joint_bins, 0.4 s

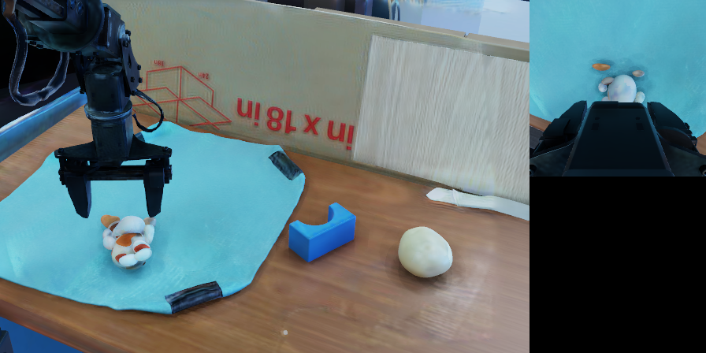R joints 24 5 29 2 57 -8, 247 117 59, -2 1 -100, 51 -86 -2, 56. Camera -129 -227 426, 73 38 -57, 46 -89 0

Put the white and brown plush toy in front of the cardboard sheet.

125 132 132 128 121 125 255
